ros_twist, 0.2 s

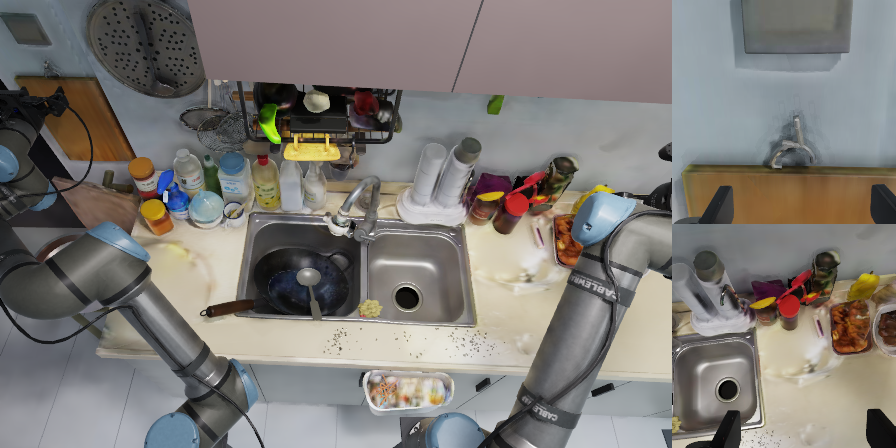R 338 -568 627, 49 -8 -87, -17 -98 0, 82. L 842 733 418, 99 4 -15, 4 -100 0, 88. Camera -117 6 1314, 52 -4 -85, -1 -100 4

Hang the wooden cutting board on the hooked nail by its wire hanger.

right_twist: {linear: {x: 0.000, y: 0.000, z: 0.000}, angular: {x: 0.00, y: 0.00, z: 0.00}}
right_gripper: {position: 0.083}
left_twist: {linear: {x: -0.228, y: -0.022, z: 0.022}, angular: {x: 0.00, y: 0.00, z: 0.00}}
left_gripper: {position: 0.087}
